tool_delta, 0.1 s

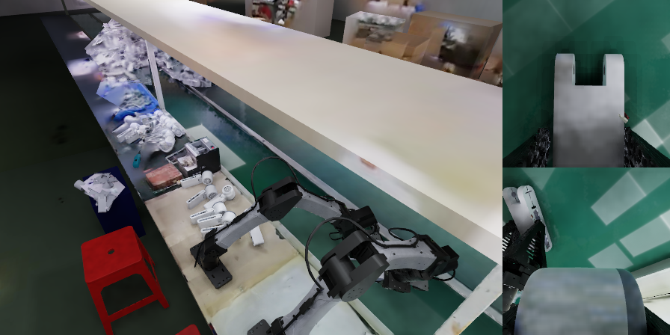R 421 821 499, -13 88 46, -23 42 -88, 55. L 420 929 656, 48 88 0, -4 2 -100, 50. Camera 931, 0 61 79, 100 0 0

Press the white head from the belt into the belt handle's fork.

R500500500500500500459 L501500499499500500505
